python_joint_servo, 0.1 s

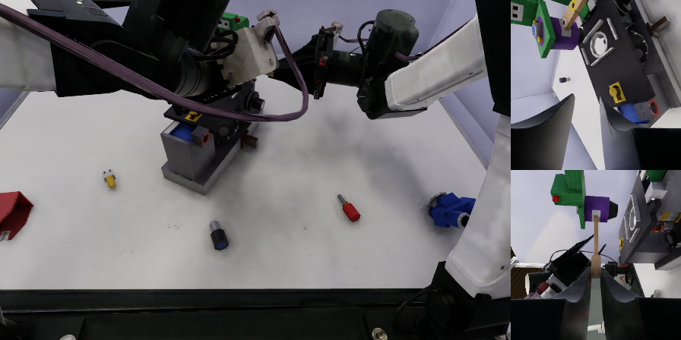R joints 7 112 57 59 -70 93, 381 -84 203, 21 98 2, 1 2 -100, 11. L joints -52 87 69 -21 -32 38, 334 57 206, 82 -19 -53, -57 -37 -74, 33. Camera -85 -25 483, 64 -4 -76, -3 -100 3
right.servo_j([0.130, 1.951, 0.998, 1.027, -1.229, 1.631])
right.gripper.move(0.011)
left.servo_j([-0.907, 1.517, 1.202, -0.362, -0.551, 0.660])
left.gripper.move(0.033)

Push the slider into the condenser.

right.servo_j([0.139, 1.959, 1.004, 1.030, -1.217, 1.628])
right.gripper.move(0.000)
left.gripper.move(0.034)
